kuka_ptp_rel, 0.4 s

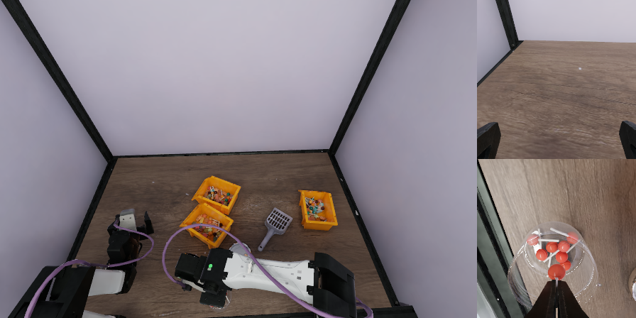R joints 72 102 79 -62 0 -6, 105 21 89, 2 7 -100, 98 -21 0, 1. L joints -4 89 13 62 -15 -2, 361 330 97, 95 20 -23, 20 -98 -5, 87. Camera -55 -30 873, 66 -5 -75, -5 -100 1

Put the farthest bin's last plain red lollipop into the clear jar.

R: PTP_REL {A1 0.07, A2 0.27, A3 -0.31, A4 0.45, A5 0.20, A6 0.22}
R: GRIP(16.2)
L: GRIP(87.6)
